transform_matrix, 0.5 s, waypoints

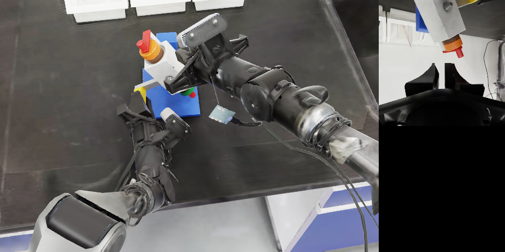R 525 -14 241, 80 44 -41, -49 87 0, 7. L 541 81 90, 100 3 -6, 4 49 87, 20. Camera 13 50 819, 52 -7 -85, -14 -99 0
right matrix: -0.360 -0.487 0.796 0.525 -0.201 0.873 0.443 -0.014 -0.911 0.000 -0.413 0.241; gripper: 0.007
left matrix: -0.049 0.036 0.998 0.541 0.873 0.486 0.026 0.081 -0.484 0.873 -0.056 0.090; gripper: 0.020

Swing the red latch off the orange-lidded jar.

right matrix: -0.362 -0.485 0.796 0.526 -0.198 0.874 0.443 -0.014 -0.911 0.002 -0.413 0.241; gripper: 0.006
left matrix: 0.194 -0.008 0.981 0.537 0.981 -0.005 -0.194 0.091 0.006 1.000 0.007 0.126; gripper: 0.018
